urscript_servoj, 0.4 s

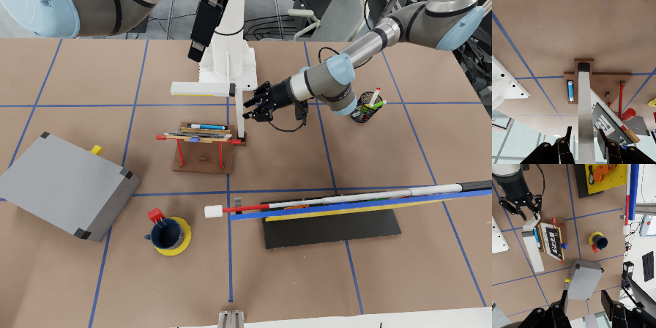R joints 44 0 86 -157 98 -30, 508 -44 535, 13 -41 -90, 97 -13 20, 58. L joints -35 -116 -91 -161 -128 179, 378 61 190, -7 -77 -63, 100 -10 0, 46. Camera 849 3 804, -41 7 -91, 6 100 5
servoj([0.7763, -0.0017, 1.5055, -2.7347, 1.7065, -0.5185]) # right
rq_move(87) # right
servoj([-0.6104, -2.0307, -1.5956, -2.8027, -2.2322, 3.1312]) # left
rq_move(122) # left

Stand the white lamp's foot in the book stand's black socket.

servoj([0.9765, -0.1343, 1.5902, -2.7381, 1.8815, -0.4039]) # right
rq_move(86) # right
servoj([-0.7182, -1.9254, -1.7262, -2.7900, -2.3378, 3.1086]) # left
